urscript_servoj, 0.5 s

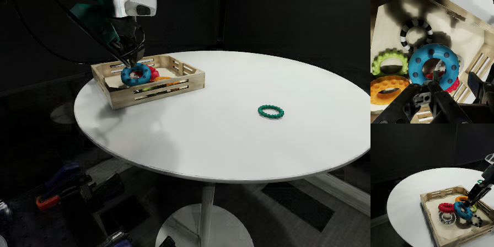R joints 33 0 -1 -144 57 162 -28, 464 289 100, 23 46 -86, -19 89 42, 49. Camera 166 -323 274, 55 65 -53, 75 -66 -2
servoj([0.5694, -0.0006, -0.0157, -2.5127, 0.9971, 2.8317, -0.4878])
rq_move(114)

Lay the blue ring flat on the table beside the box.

servoj([0.5930, 0.1653, 0.0150, -2.4040, 1.1602, 2.8873, -0.6131])
